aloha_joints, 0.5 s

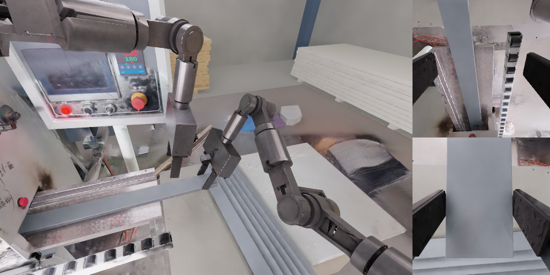R joints 165 -114 -68 -37 -1 112 -90, 548 13 283, -14 43 -89, 95 30 -1, 60. L joints -44 103 48 -59 28 -89 -149, 464 97 446, -5 20 -98, -97 -25 0, 81. Torso joints 193. Base. Camera 58 0 825, 81 1 -59, 0 -100 0
[-0.767, 1.795, 0.833, -1.028, 0.496, -1.555, -2.601, 0.87, 2.884, -1.988, -1.179, -0.642, -0.019, 1.956, -1.579, 0.64, 0.193, 0.000, 0.000, 0.000]

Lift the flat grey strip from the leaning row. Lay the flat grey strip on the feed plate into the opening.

[-0.769, 1.796, 0.836, -1.032, 0.493, -1.551, -2.600, 0.87, 2.883, -1.987, -1.181, -0.631, -0.020, 1.949, -1.582, 0.89, 0.196, 0.000, 0.000, 0.000]
